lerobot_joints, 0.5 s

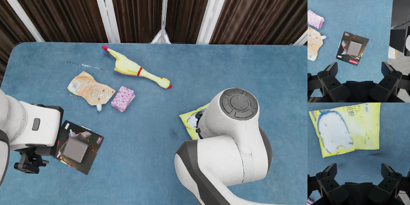R joints 7 -13 6 -156 1 143 42, 387 -165 164, 0 -2 -100, -96 -27 0, 85. L joints 0 -41 0 -153 1 113 45, 331 252 319, 1 1 -100, -100 1 -1, 85. Camera 232 -8 874, 36 1 -93, 4 -100 1
{"right_j1.pos": 7.5, "right_j2.pos": -12.6, "right_j3.pos": 5.7, "right_j4.pos": -155.6, "right_j5.pos": 0.7, "right_j6.pos": 143.2, "right_j7.pos": 41.9, "right_grip.pos": 100, "left_j1.pos": -0.2, "left_j2.pos": -41.3, "left_j3.pos": -0.1, "left_j4.pos": -153.4, "left_j5.pos": 1.0, "left_j6.pos": 112.6, "left_j7.pos": 44.7, "left_grip.pos": 100}

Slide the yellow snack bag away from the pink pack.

{"right_j1.pos": 9.0, "right_j2.pos": 2.1, "right_j3.pos": 7.4, "right_j4.pos": -150.0, "right_j5.pos": -0.1, "right_j6.pos": 151.8, "right_j7.pos": 38.9, "right_grip.pos": 100, "left_j1.pos": -0.2, "left_j2.pos": -41.3, "left_j3.pos": -0.1, "left_j4.pos": -153.4, "left_j5.pos": 1.0, "left_j6.pos": 112.6, "left_j7.pos": 44.7, "left_grip.pos": 100}
